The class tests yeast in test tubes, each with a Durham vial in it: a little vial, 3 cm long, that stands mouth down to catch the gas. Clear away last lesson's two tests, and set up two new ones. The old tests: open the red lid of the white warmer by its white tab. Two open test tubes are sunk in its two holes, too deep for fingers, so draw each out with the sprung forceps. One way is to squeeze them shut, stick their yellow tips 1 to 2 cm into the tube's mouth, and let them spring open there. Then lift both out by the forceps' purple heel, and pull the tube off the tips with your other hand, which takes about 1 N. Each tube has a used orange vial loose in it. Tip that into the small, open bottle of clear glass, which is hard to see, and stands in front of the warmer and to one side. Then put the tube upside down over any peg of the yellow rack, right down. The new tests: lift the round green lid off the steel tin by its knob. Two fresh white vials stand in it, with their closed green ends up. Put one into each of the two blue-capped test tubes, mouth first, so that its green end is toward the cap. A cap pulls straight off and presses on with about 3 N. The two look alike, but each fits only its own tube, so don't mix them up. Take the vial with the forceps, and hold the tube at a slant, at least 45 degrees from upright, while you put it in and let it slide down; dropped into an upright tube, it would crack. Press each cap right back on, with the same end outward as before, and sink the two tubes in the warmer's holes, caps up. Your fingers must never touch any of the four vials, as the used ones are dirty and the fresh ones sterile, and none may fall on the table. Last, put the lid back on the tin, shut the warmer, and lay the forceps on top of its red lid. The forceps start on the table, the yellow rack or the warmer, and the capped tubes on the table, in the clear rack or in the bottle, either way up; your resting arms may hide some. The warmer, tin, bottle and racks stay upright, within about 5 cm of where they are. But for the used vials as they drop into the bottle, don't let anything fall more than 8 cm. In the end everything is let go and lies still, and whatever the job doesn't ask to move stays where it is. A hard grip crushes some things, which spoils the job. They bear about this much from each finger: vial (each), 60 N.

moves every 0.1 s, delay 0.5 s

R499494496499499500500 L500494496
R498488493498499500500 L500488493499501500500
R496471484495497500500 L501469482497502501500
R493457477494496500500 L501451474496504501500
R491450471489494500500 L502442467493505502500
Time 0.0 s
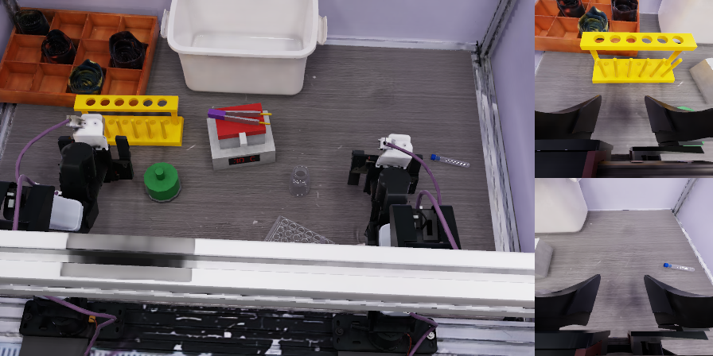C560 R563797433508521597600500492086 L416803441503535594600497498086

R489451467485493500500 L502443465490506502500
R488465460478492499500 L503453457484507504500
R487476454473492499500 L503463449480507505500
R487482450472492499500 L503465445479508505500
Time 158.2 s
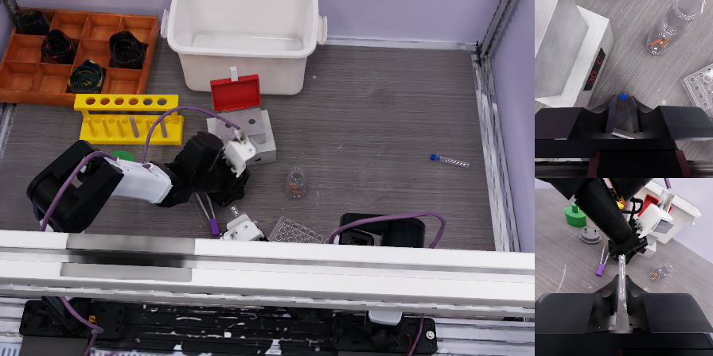C560 R490793393460510591586469541010 L489816425563565543556500417028

L493491498
L482481494498499503500
L472471488497498506500
L450464484494493511518
L432464483492489517518
L423474472486482520513
L422484461480478522500
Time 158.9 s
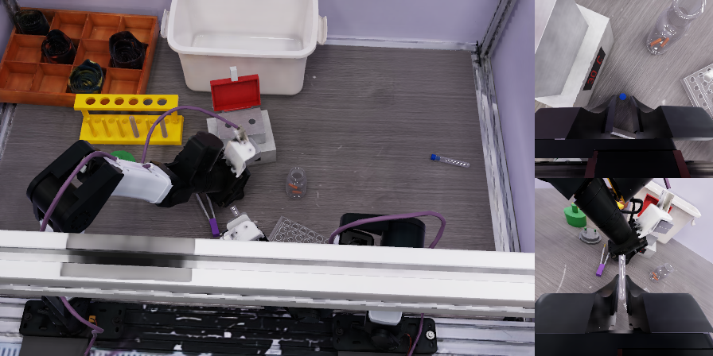C560 R490793393460510591586469541010 L488816424563566542556500417029

L442496461481479518500
L460503468484481514500
L478507483490486509500
L489507493495491505500
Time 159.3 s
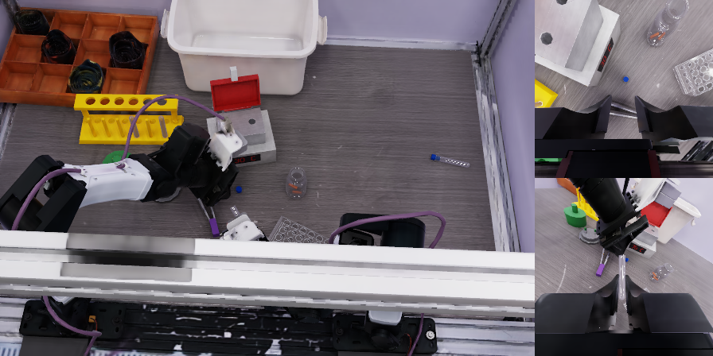C560 R490793393460510591586469541010 L478804420556571543561500421046

L496502499498495502500
L498501501500497502500
L498501501
L498500501
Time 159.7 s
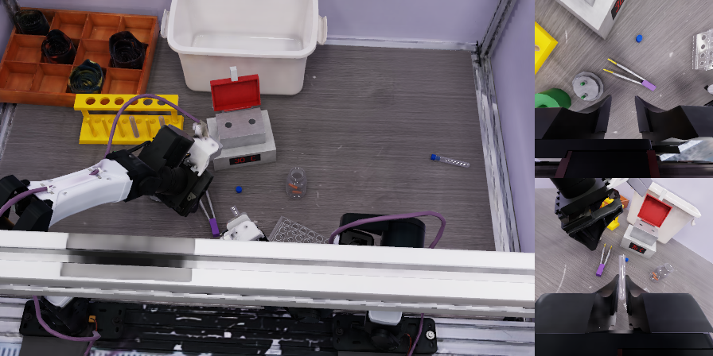C560 R490793393460510591586469541010 L462803410535586538574499433046

L498500501
L498500501
hold
hold
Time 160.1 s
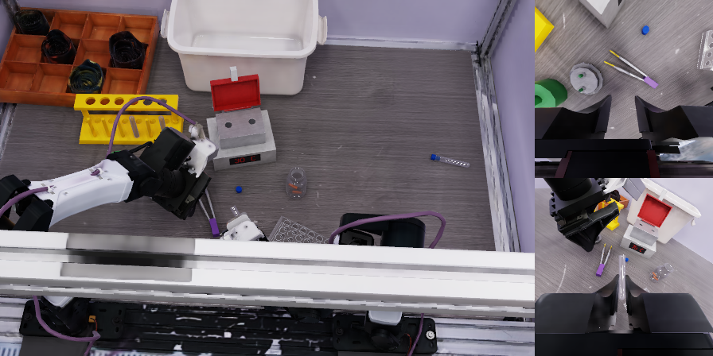C560 R490793393460510591586469541010 L460804409532587538578499437046

hold
L501498501
L502498501
L502498502
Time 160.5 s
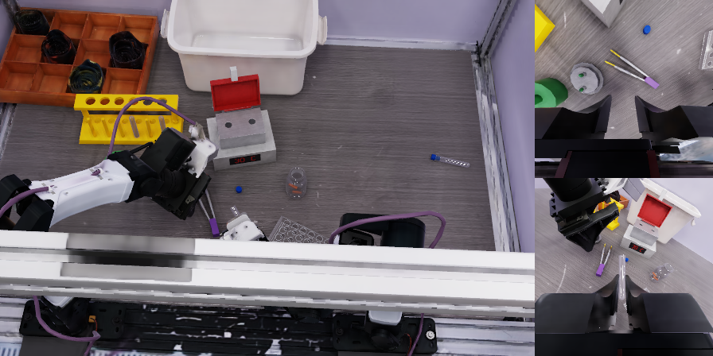C560 R490793393460510591586469541010 L460805409531587538578500438046

L502497502
L502498502
L501498501
hold
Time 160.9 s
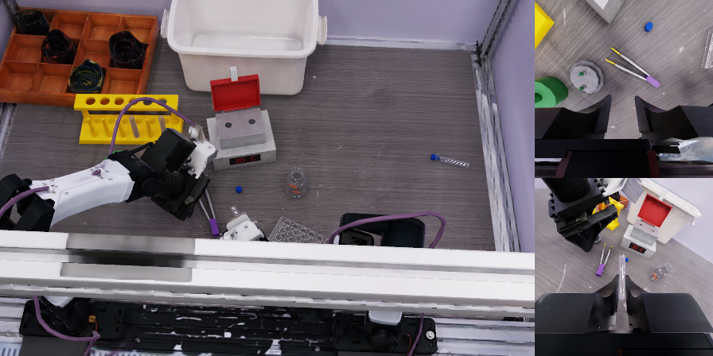C560 R490793393460510591586469541010 L460805409529588537578500438046

hold
R506498499500503500490 L502499500498496500500
R512498498499506500490 L504498499497492500500
R527495498499514500490 L509496498494480501500
R541492499499521500490 L512496496492470503500
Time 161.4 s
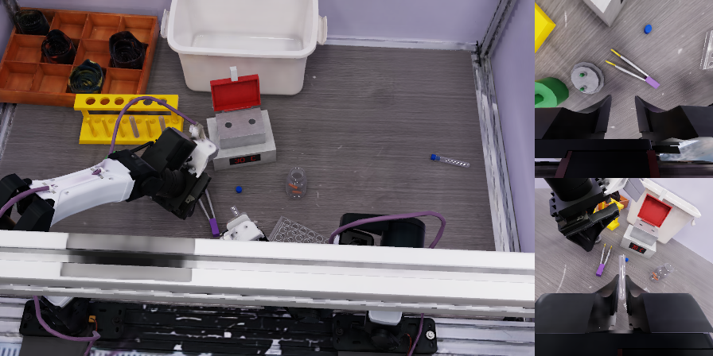C560 R490793393460510591586469541010 L460804409530588538578500438046

R544492500500522500490 L513495495491460504500
R543496501500521498490 L511496494492453505500
R532502501500515496490 L508496493496447505500
R523505501500510495490 L507495492500443505500
R515503500501506496490 L505497493505446505500
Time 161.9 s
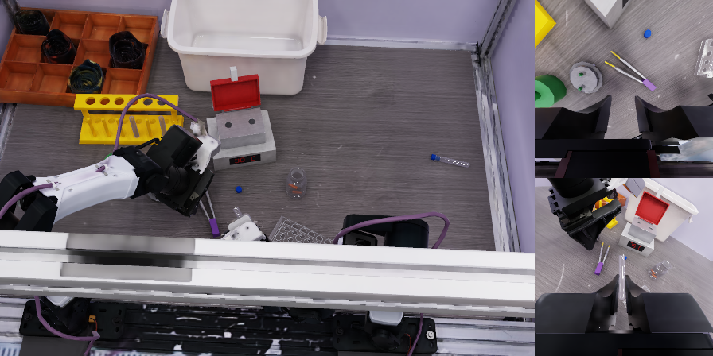C560 R492793392464511593588470537010 L463803409527589538583499445046

R510502500501504497490 L501499495508449505500
R509501500501503498490 L493507500508460505500
R508502500500502498490 L488513504507470505500
R507502500 L484514507505481504500
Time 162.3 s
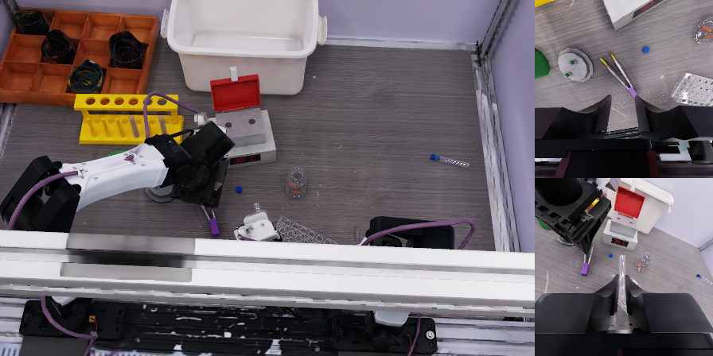C560 R501790392479510597593472523010 L471800409509592539598498481046

R506502500 L484512508504488504500
R505502500 L486508506503493504500
R504501500 L486507505502495504500
R502501500 L486507504502497505500
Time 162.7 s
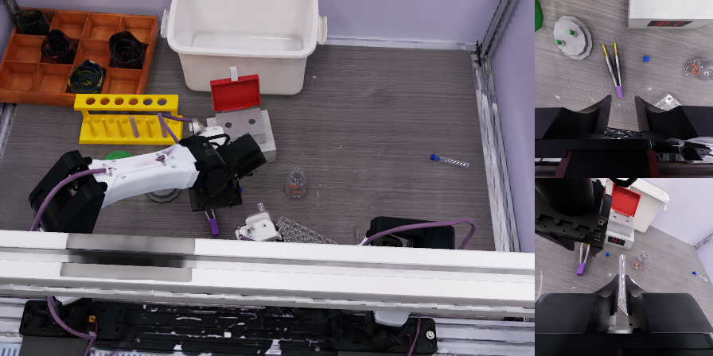C560 R502790392482510598594471520010 L477801407490590543597500522046

L486507504501497505500
L486507504501497505500
L487507503501498505500
L487507502501498504500
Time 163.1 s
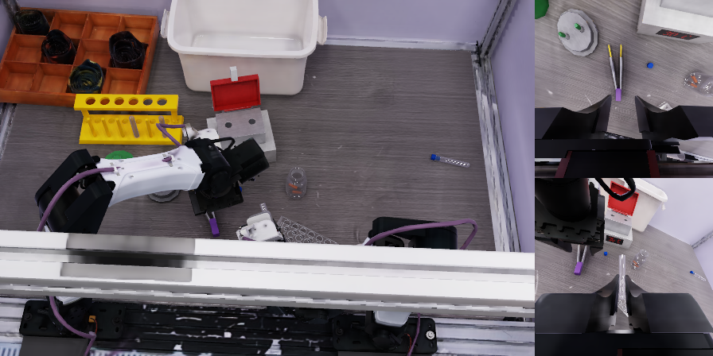C560 R503790392483510598593470519010 L476802408485588545594499533046

L490505501500499503500
L494503500
hold
hold
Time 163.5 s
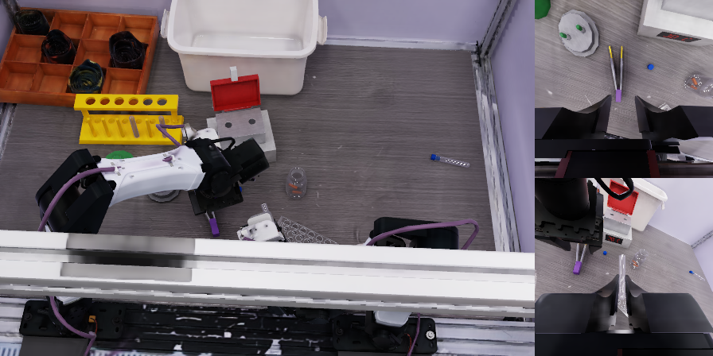C560 R504791392483510598593469519010 L475803409484588545594499534046

hold
hold
L500503500
L500506501
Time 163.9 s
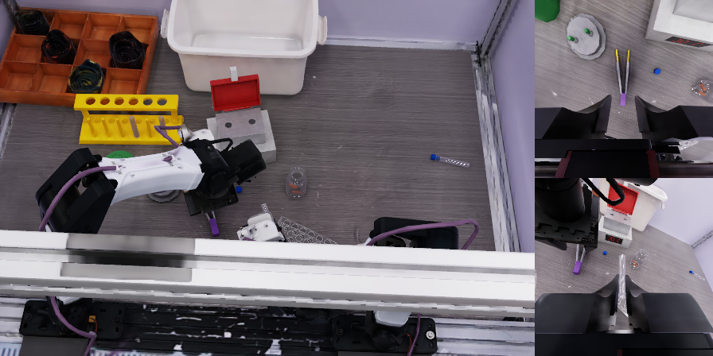C560 R504791392483510598593470519010 L472804409481587545593502536046

L499514503
L499518505
L500518505
L500517505
L502514505
L501512505
L501512504500503500500
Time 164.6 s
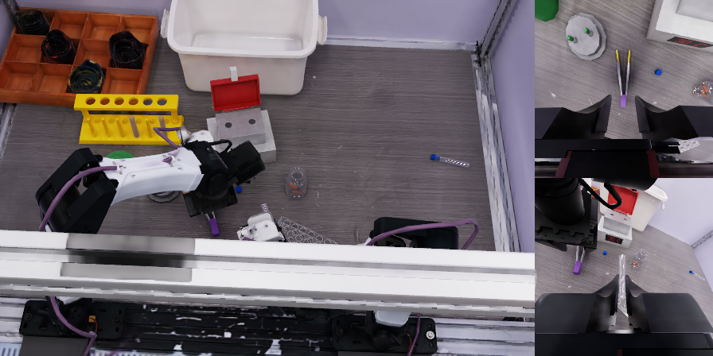C560 R504791392483510598593470519010 L472806409481587545593502536046

L501511504500503501500
L501511503500503501500
L501509504
L499508503
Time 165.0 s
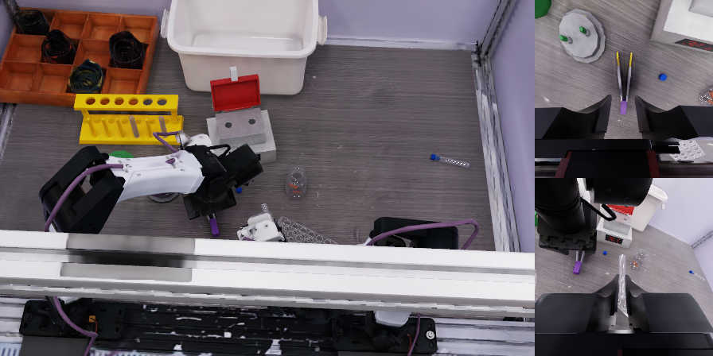C560 R504791392483510598593470519010 L471811411480587545593502537046

L499506503
L499504502
L500503501
L500503501
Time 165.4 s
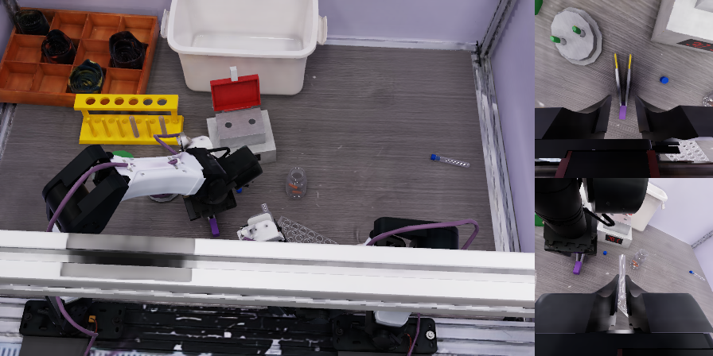C560 R504791392483510598593470519010 L471814411481587545593501537046

L499503500
L499503500
hold
L499501500499501501469
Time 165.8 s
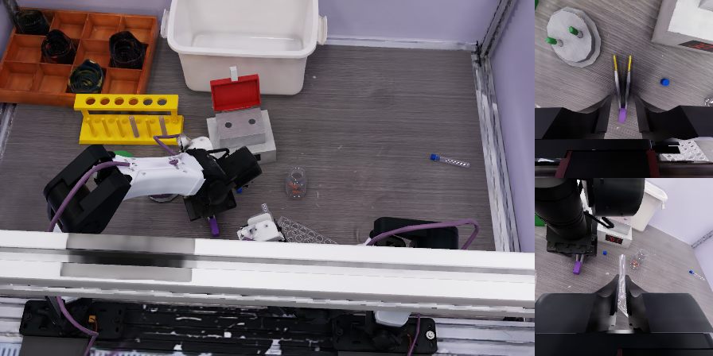C560 R504791392483510598593470519010 L471815412481587546593501537046

L499501500499501500469
L500500500500500500477
hold
hold
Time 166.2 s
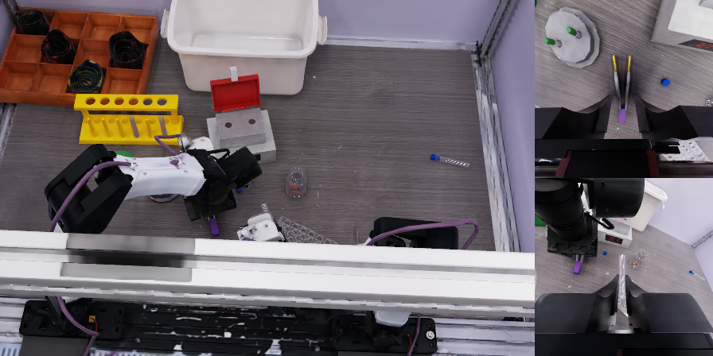C560 R504791392483510598593470519010 L471816412481587546593502536046

hold
hold
hold
hold
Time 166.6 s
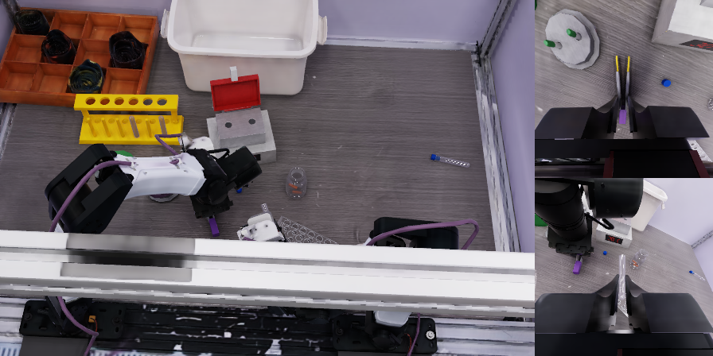C560 R504791392483510598593470519010 L471816412481587546594502535018

hold
L500495499
L500491499
L498476499498499499500
L495461499497497498500
L487442498492492495500
L481426499489486490500
L473434496484481487500
L465450489479478486500
L470481483479482489500
L481499481482487490500
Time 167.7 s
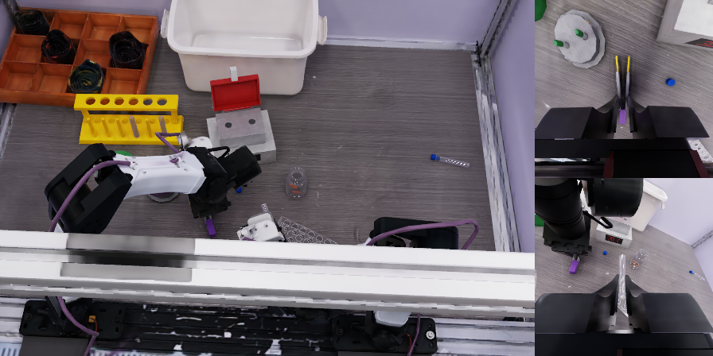C560 R504791392483510598593470519010 L469813412478587543593506535018

L497503484489493491500
L503504486493496493500
L506498492497497493500
L507495496499498494500
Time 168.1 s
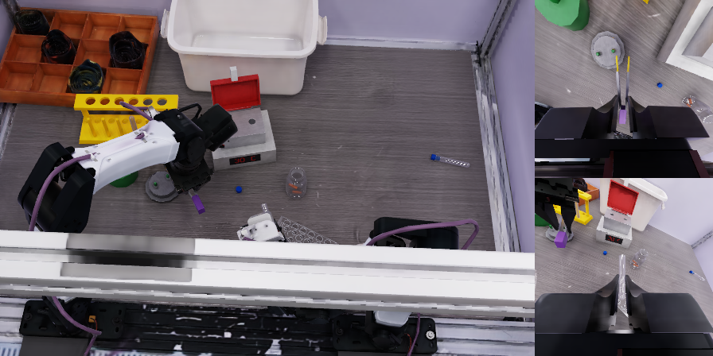C560 R504791392483510598593470519010 L460797415480593530586502552018

L506494497499498494500
L506493498500498494500
L506493498500498494500
L505493498500498494500
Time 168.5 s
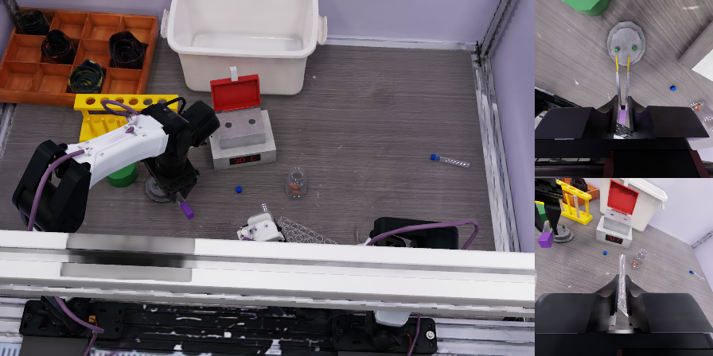C560 R504791392483510598593470519010 L456800411480596518582506557018

L504493498500498495500
L503494499500499496500
L502496500
hold
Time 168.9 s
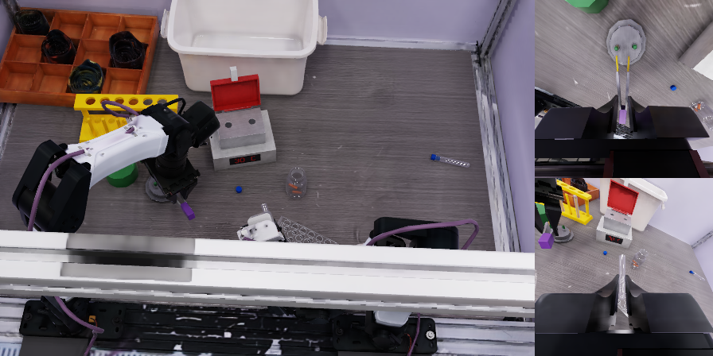C560 R504791392483510598593470519010 L456800411481597517581506558018

hold
hold
hold
L497501501
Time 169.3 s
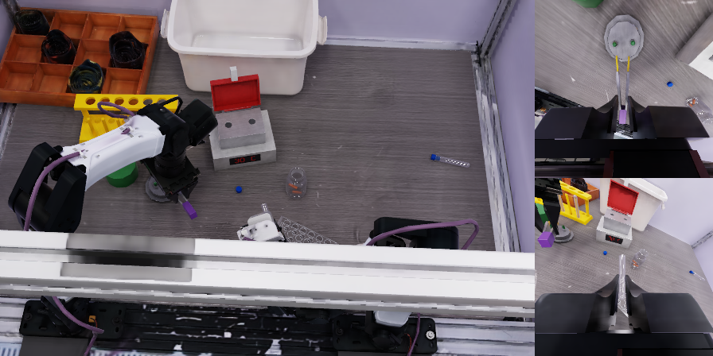C560 R504791392483510598593470519010 L457799410485597517581502559018

L495502502
L490505503
L486507504
L488506503
L490505503
L494505503501504500500
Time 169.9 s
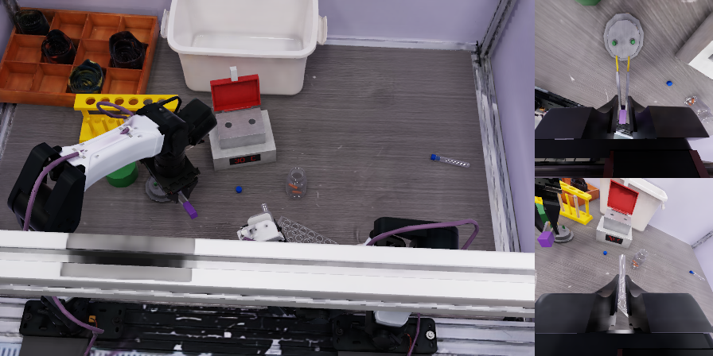C560 R504791392483510598593470519010 L457798410486598516581502559018

L494506502501504500500
L496508502500504500500
L497509501500503500500
L499509501501503500500
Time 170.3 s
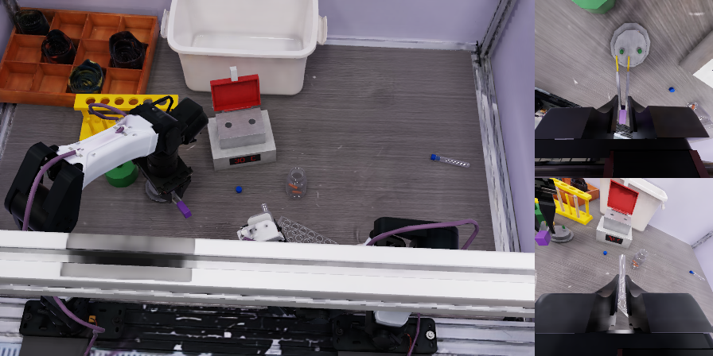C560 R504791392483510598593470519010 L453800411485598515579502562018

L500509500500503501500
L500507500500503501500
L500505501500503501500
L500505500500504501500
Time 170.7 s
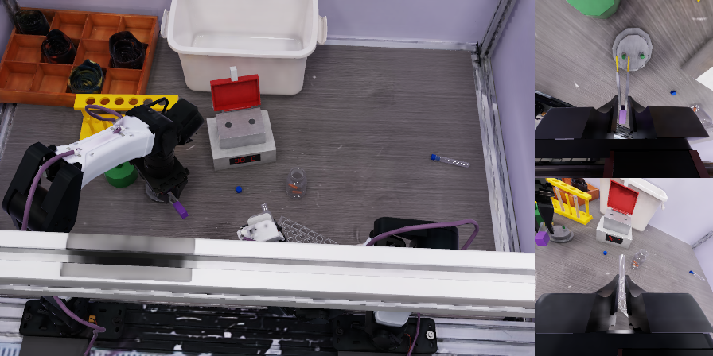C560 R504791392483510598593470519010 L452802412485598516579502562018

L499505499500503501500
L499505499499503501500
L499504499499503501500
L499503499499503501500
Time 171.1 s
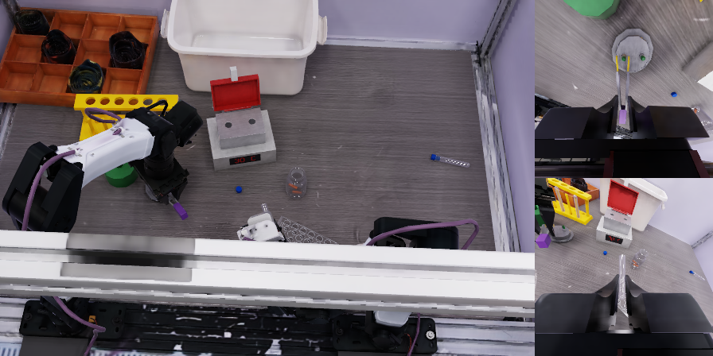C560 R504791392483510598593470519010 L452804412486598516579501562018

L499503499
L499503499
L500502499
hold
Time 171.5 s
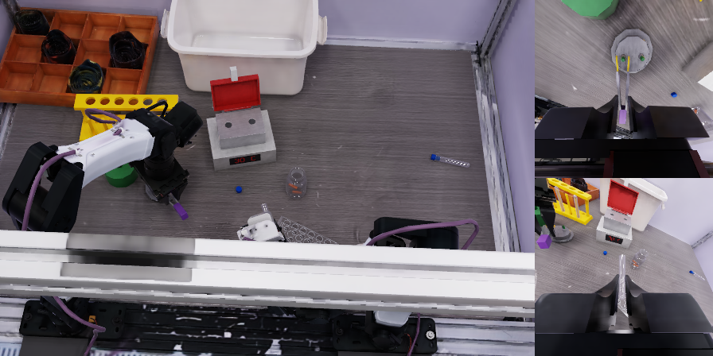C560 R504791392483510598593470519010 L452804412486598517579501561018

hold
hold
hold
hold
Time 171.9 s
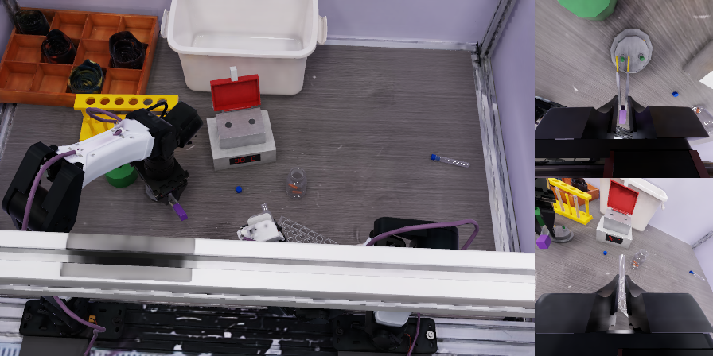C560 R504791392483510598593470519010 L452804412486598517580501559018

hold
hold
hold
hold
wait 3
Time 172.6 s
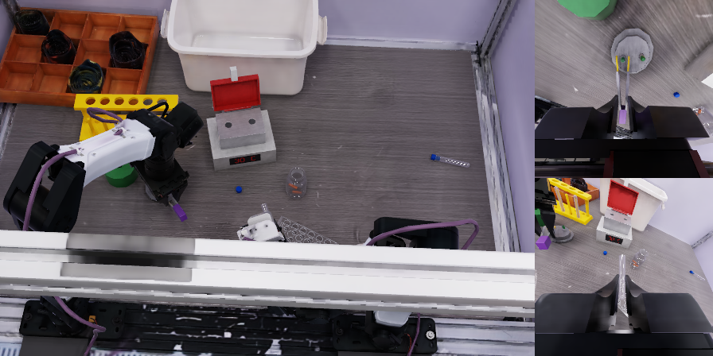C560 R504791392483510598593470519010 L451805412486598516580502559018

L500499500
L499499501
hold
hold
L499499501501500500482
L499499501501500500482
L499499501501500500486
L499500500501500500486
L499499500501500500486
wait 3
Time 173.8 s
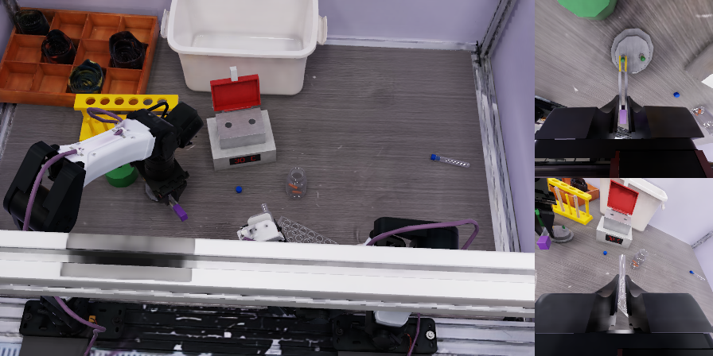C560 R504791392483510598593470519010 L451805412486598516580502559014

hold
R495501506499495500490 L499498500
R489502513497490499490 L499497500
R476505524496478499490 L498493500502500499490
R466508532495467498490 L498490499503500498490
R455508534499458498490 L498485499504500497490
R446510532503451498490 L498482499505500497490
R446507520506454499490 L498479499502501498490
R449497511509458502490 L498478498500502499490
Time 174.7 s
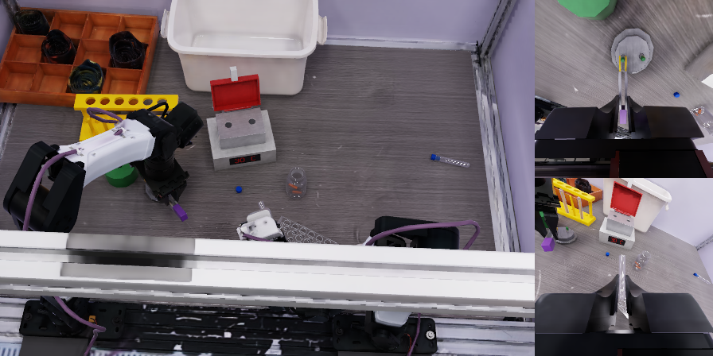C560 R502791395479512597593471524010 L451805412486598516580502559014

R457482502510469506490 L499473498491510497490
R465475498510479507490 L502465500485518494490
R477478497508487506490 L506460500478528487490
R486483499506493504490 L507465494471536484490
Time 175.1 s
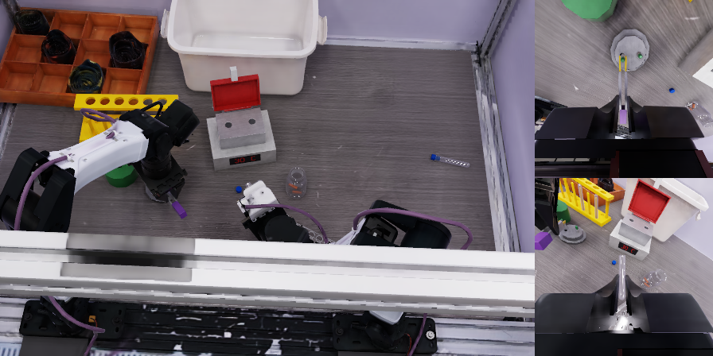C560 R497797408455519587582470549010 L452801412489597521580497559014

R490487500505496504490 L508474485468541479490
R492489501504497503490 L508475481469542475490
R494491502503498503490 L510475479473541467490
R496494502 L512473480476540461490
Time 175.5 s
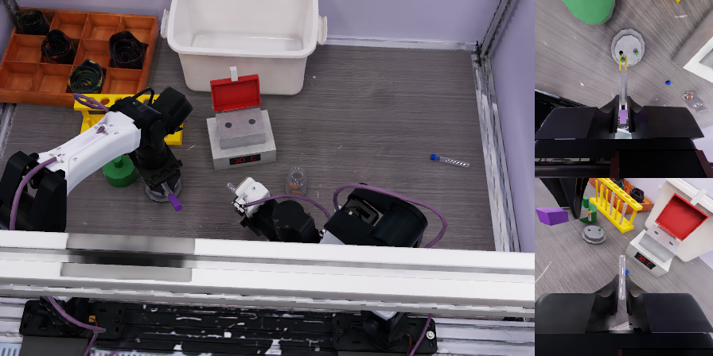C560 R488798410434516573567470567010 L451792413494598518584496553014

R498497501 L514476482482537455490
L516479485486534450490
R501502500 L517483487492528446490
R501502500 L518484491497523444490
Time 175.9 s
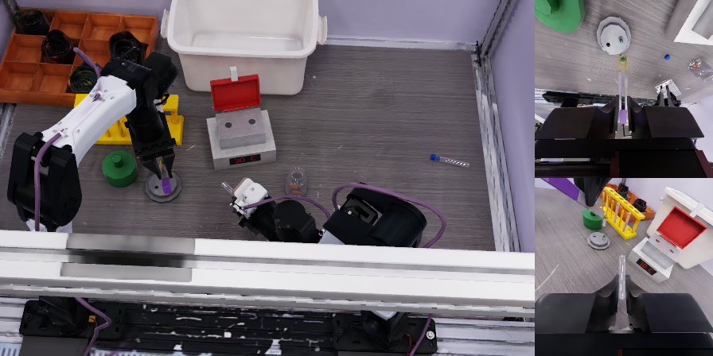C560 R486796410430512571565469569010 L452784415513599493596489525014

R501502500 L520487493503516444490
R501502500 L521491492505511446490
R501502500 L523495491504507456490
R501502500 L526496495506503465490
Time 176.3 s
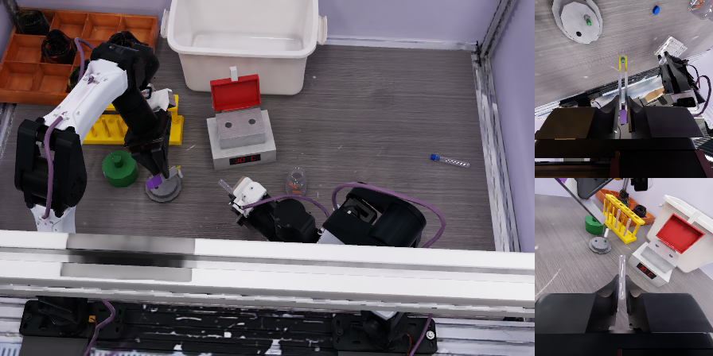C560 R485794410429510570565469570010 L453780412540586470590457498014

R501502500 L525495498505501475490
L522495499503499482490
L518491501502499486490
L516489500501499489490
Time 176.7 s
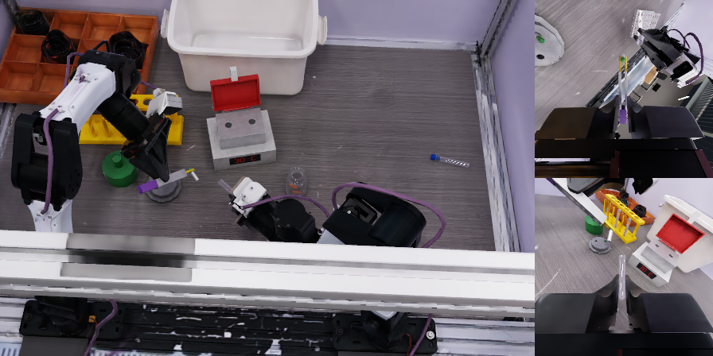C560 R485794410429510570565469570010 L454779409567563461563424484014

L513487500500499490490
L512487499499498491490
L511486499499498491490
L511486499499498491490
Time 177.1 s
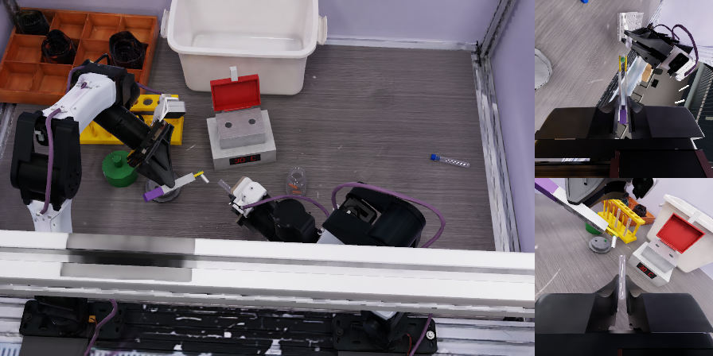C560 R485794410429510570565469570010 L458782408576552462548415480014

L510487498499499492490
L508489498499499494490
L505491499499499495490
L503494500
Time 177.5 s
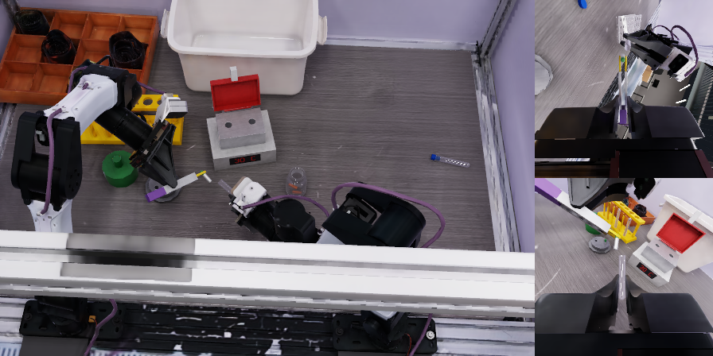C560 R485794410429510570565469570010 L459782408577551463547414478014

L501497500
hold
hold
hold
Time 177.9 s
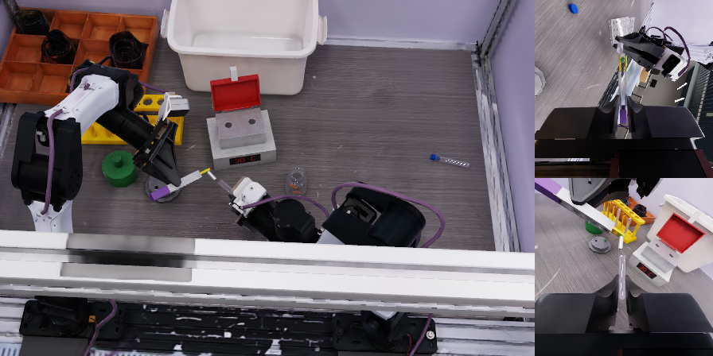C560 R485794410429510570565469570010 L461780408580547463542412479014

hold
hold
hold
hold
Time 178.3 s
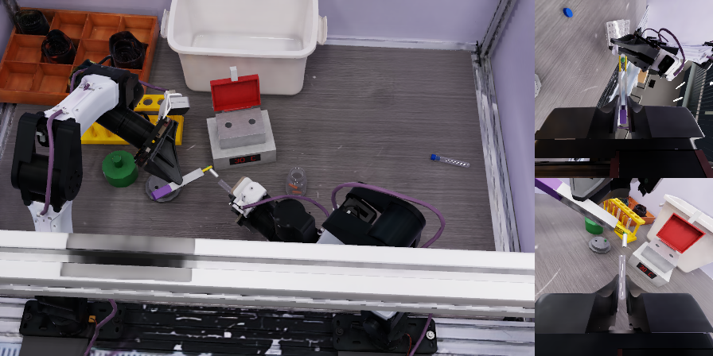C560 R485794410429510570565469570010 L462779408582545464540411480014

hold
hold
hold
hold
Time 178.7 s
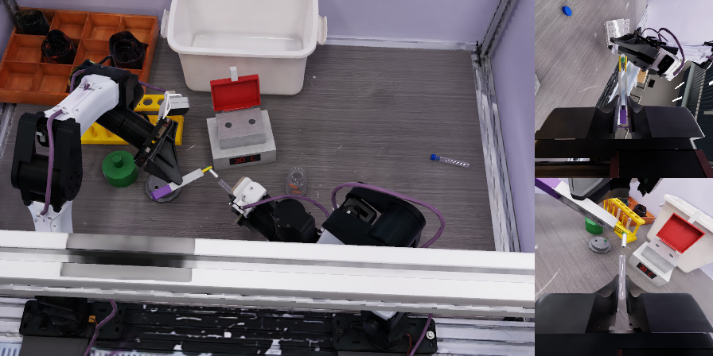C560 R485794410429510570565469570010 L462778408582545463540410480014

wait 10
L498503501
L497505502500499500490
L497509502500498499490
L497511502499497498490
L497512502499497498490
L498512503499496497490
L499512504499496496490
L500510504499496496490
L502507504499497496490
L504505503499498496490
L505505502498498496490
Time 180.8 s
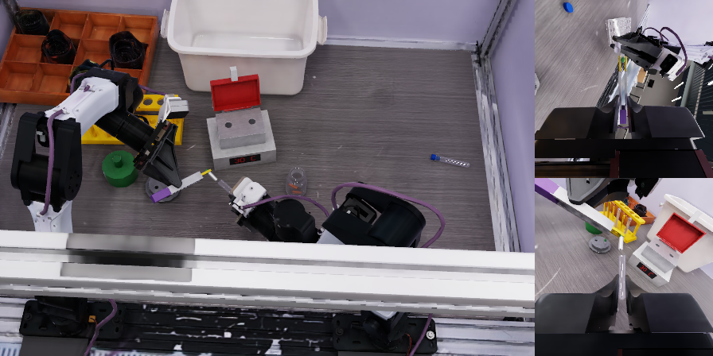C560 R485794410429510570565469570010 L461780407582544463540410481014

L505504501497499496490
L505504501497499496490
L505504500497499496490
L504504501497498496490
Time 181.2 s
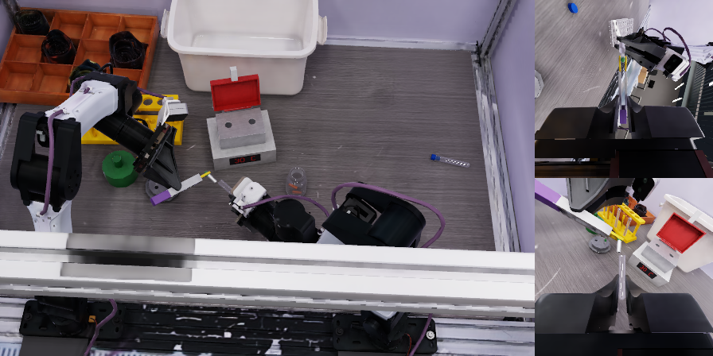C560 R485794410429510570565469570010 L461783407582545464540410480014

L504504501497498496490
L504504501497498496490
L504504500497499497490
L503503500498499498490
L502501501
L501500501
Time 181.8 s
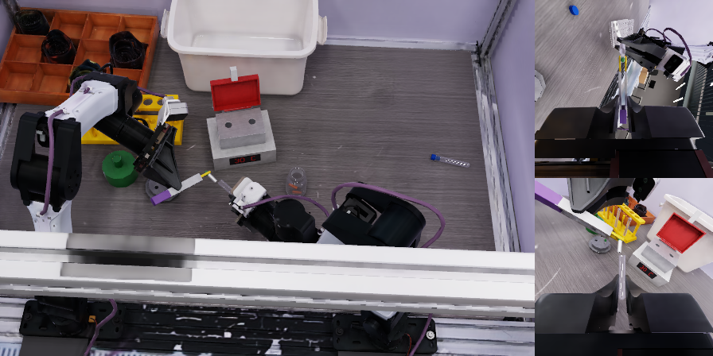C560 R485794410429510570565469570010 L461783407582544464540410480014

L500499500
hold
hold
hold
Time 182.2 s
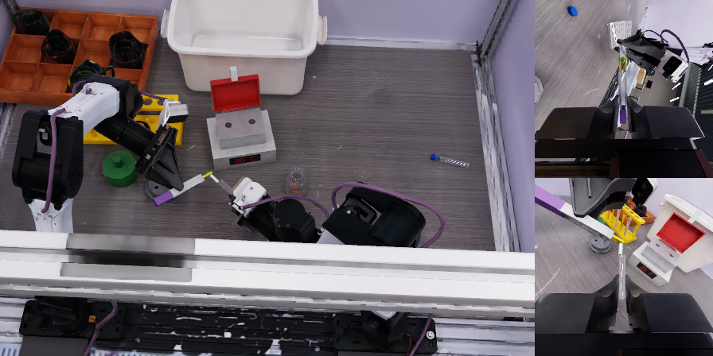C560 R485794410429510570565469570010 L462784407584541464537409482014

hold
L500500499
L501500499499501501490
L502500499
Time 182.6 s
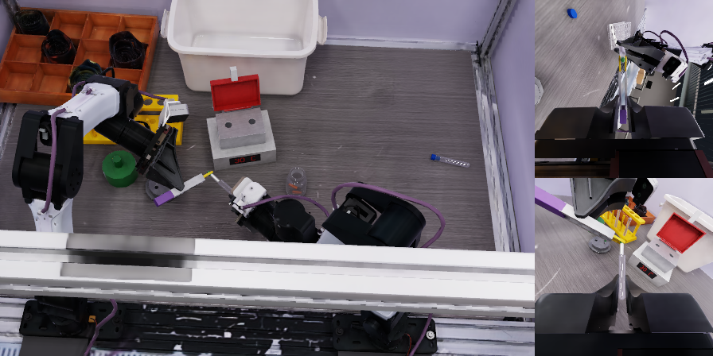C560 R485794410429510570565469570010 L462784408584541465537409482014

L503501499
L503501499499502501490
L503501499
L503501500
R499498501 L502501500
R499498501 L502501500
R499498501 L502501500
R499498501 L502501500
R499498501 L502501500
